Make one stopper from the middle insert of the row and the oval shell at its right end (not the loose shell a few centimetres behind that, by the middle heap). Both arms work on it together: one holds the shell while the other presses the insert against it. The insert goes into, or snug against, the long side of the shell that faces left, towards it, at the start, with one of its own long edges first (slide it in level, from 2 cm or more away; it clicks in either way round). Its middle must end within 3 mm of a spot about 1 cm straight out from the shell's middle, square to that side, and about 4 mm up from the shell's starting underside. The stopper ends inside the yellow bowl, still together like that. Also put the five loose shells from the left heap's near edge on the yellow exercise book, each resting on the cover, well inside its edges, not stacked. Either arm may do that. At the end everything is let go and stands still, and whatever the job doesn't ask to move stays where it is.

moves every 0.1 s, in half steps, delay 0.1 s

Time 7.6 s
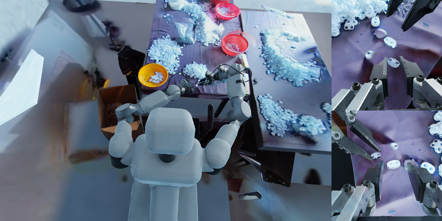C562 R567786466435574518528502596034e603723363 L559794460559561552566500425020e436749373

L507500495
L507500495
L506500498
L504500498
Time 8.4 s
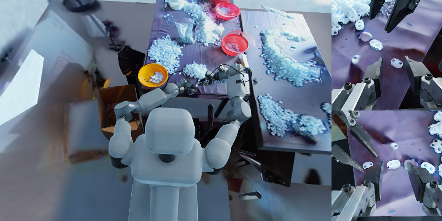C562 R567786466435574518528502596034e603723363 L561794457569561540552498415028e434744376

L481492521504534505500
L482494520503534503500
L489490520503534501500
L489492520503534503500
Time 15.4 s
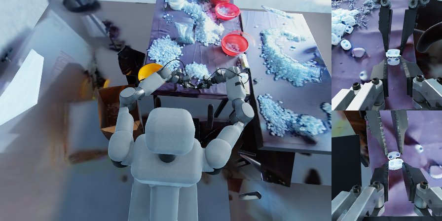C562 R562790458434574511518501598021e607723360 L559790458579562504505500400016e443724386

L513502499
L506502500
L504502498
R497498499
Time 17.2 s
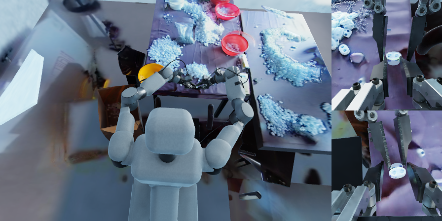C562 R560790458433573510517502599035e607723360 L561790458579562503505500400016e445724386

R512506502 L496500502
R509504501
R506504500
R503502501 L471490510500496500490
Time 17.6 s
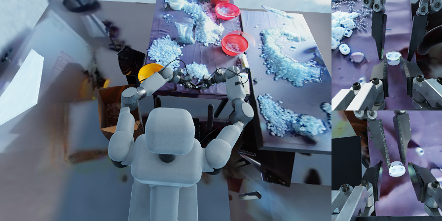C562 R561790458433574511517501599037e607723360 L561790458579562504505500400015e444724386

R502502499 L446480522500492500490
L440476529502490499490
R486494512500508500500 L445472525502490499490
R471488525501516502500 L447474519500490500490
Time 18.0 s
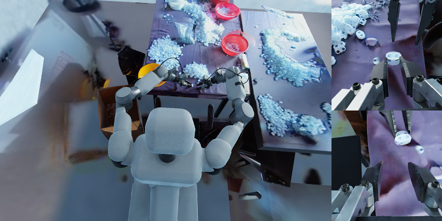C562 R561790459434574512519501598037e607723360 L551787462578562508511500401015e437723386

R465486521501514502500 L449474523502492499490
R465488519501514502500e515492489 L447476524502492499490
R463488522503516501500e515492489 L443478525500490500490
R470492517501514497500 L445480525500490500490
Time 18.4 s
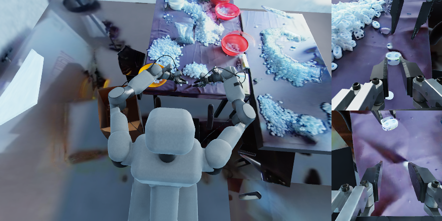C562 R555788464435573521532501595037e609723358 L539783466577562513517500401015e427722384

R465488519501514502500 L443480525502490499490
R462490522501516502500 L442482526502490499490
R465492519501516502500 L443484525502492499490
R461490520501514502500 L443486525500492500490
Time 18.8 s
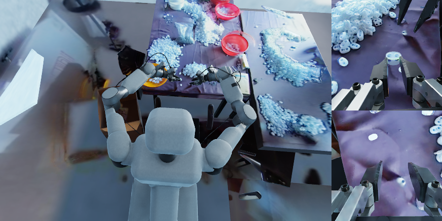C562 R549786470439573530544501590037e610724357 L527781472576562519524500403015e420720382

R462492522501516502500 L442488526499490498490
R461492520501514502500 L443488525501490497490e473506487
R458494519501514502500 L440492527502490499490
R458494524501518502500 L439498525500490500490
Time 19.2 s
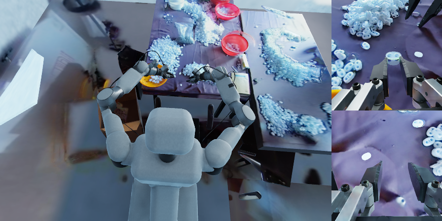C562 R544785475443573538555500583037e609726357 L515778477575561525531500405015e414720380

R458494519502514504500 L443500524498492501490
R456496520502514504500 L439502525500490500490
R460498525501518502500 L434500529500488500490
R456496520501514502500e486500512 L440500527500490500490
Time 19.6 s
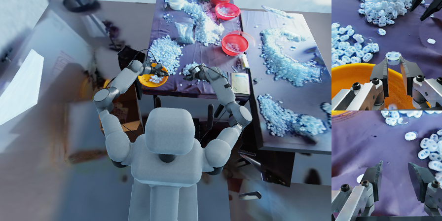C562 R538785480448572546566500575037e606730358 L503778482573562529537500407015e410720378

R456496520501514502500e484498513 L441504524500490500490
R464500523502516499500 L438506528502490499490
R458498519501514502500 L438508528500490500490
R458504519499514503500e484482519 L437512526500490500490
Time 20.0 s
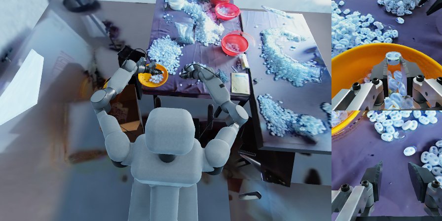C562 R531784486453571553575501566037e602731361 L490779487571562534544500410015e407719376

R467504524502516499500 L439510525500490500490
R466502523502514499500 L441512524500490500490
R475502508500506500500e489484515 L465508514e498512496
R481502508500506500500 L474508511499496498490e501512497
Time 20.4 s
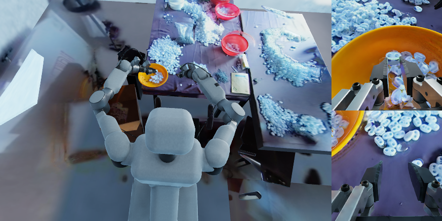C562 R524785490459571558582501557037e598729364 L479781492568562539549501413015e405720375

R489500515502508499500 L474508511499496498490
R479500511501506502500e488486513 L471508514500494500490
R481502506499506503500e493478514 L478506509
R492500507 L483506507
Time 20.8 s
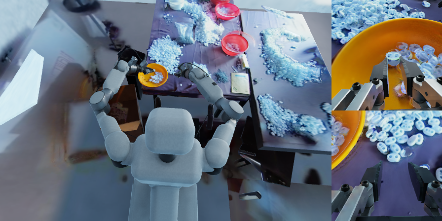C562 R522786492461570560585502552037e596728366 L474782494567562541552500414015e405721375

R489500509502502499500 L485506506500498500490
R489500509502504499500 L490504506
R487500505500504500500e495474513 L490504506500498500490
R486500503498504501500e497466514 L488504507
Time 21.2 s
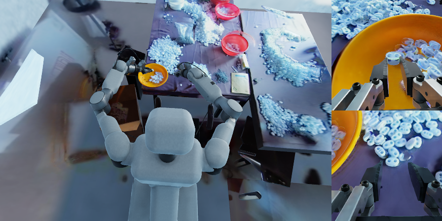C562 R520786493464570561587502550037e595726368 L471783495567562542553500415015e406721375

R496498506 L491504504
R497498503 L496502502
hold
hold
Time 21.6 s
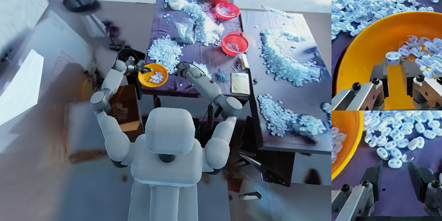C562 R519786494465571561587501549037e593723369 L469783496567562542554500416015e406721375

R496498502
R496498502
R496498502
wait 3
R495522509501504502500 L497524499
R493544520501508502500 L494548496
R495548513499506498500 L493550494
R503534507e485492511 L494536496
R505518507e495482509 L498518501
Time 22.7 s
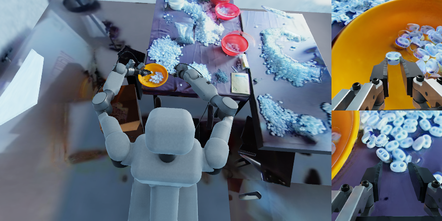C562 R517792497466570563589502546037e589725371 L468791496567562542553500415015e408724376

R509514507 L500514500
R502508504 L499510498
R502506499 L499506498
R501506497498500501463 L500504500500498500521
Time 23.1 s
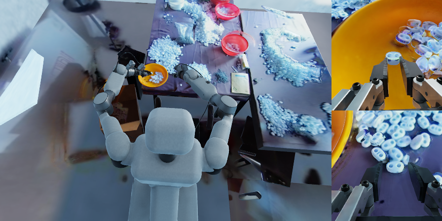C562 R518794498467570563589501545037e588723372 L468793496567562542553500415015e409725376

R501506497498500501463e502488504 L498502501500498500521
R502506499500500500475e502488504 L499502498500500500516
R504506498499500498478
R503506497499500498478
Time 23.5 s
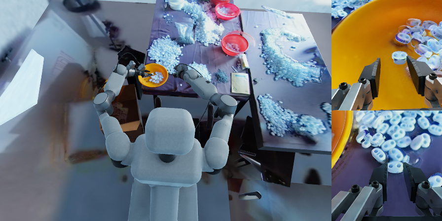C562 R518794498466570563589501545023e588722372 L469793496566562542554500416034e409725376

R501504497500500500478
R501504497
R501486497 L483478490
R501468497 L467456479
